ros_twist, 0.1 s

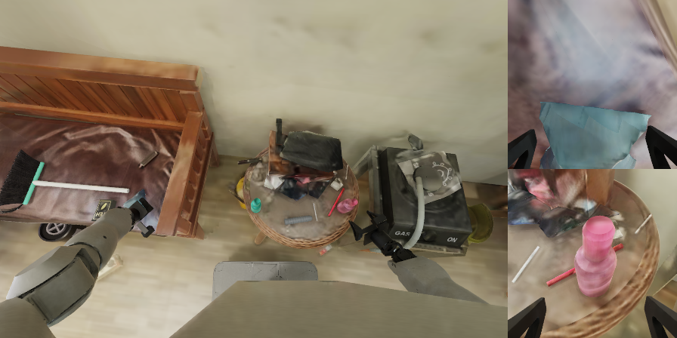R 341 -364 119, 79 36 -50, 42 -91 0, 82. L 378 547 28, 29 6 -95, -67 72 -16, 89. Base. Head 0 68. Camera 159 60 1115, 37 0 -93, 0 -100 0

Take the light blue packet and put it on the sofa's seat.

right_twist: {linear: {x: 0.114, y: 0.059, z: -0.056}, angular: {x: 0.03, y: -0.02, z: 0.00}}
right_gripper: {position: 0.081}
left_twist: {linear: {x: 0.009, y: -0.060, z: 0.016}, angular: {x: 0.07, y: 0.10, z: -0.07}}
left_gripper: {position: 0.090}
cmd_vel: {linear: {x: 0.000, y: 0.000}, angular: {z: 0.00}}
head: {pan: 0.00, tilt: 0.00}
